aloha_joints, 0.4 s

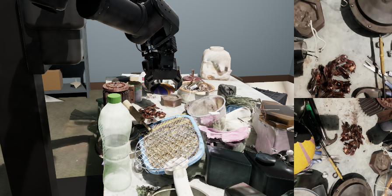R joints -12 -87 34 -126 -33 28 45, 334 -281 202, 9 50 -86, 98 -17 0, 87. L joints -81 21 -105 -100 98 63 28, 374 17 127, 18 -12 -98, -94 -32 -14, 27. Camera 133 -1102 476, 16 92 -34, 99 -17 1
[-1.421, 0.363, -1.828, -1.739, 1.710, 1.104, 0.480, 0.26, -0.209, -1.516, 0.600, -2.194, -0.584, 0.488, 0.781, 0.82]

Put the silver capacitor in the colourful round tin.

[-1.589, 0.521, -2.044, -2.029, 1.478, 1.098, 0.210, 0.16, -0.209, -1.516, 0.600, -2.194, -0.584, 0.488, 0.781, 0.43]
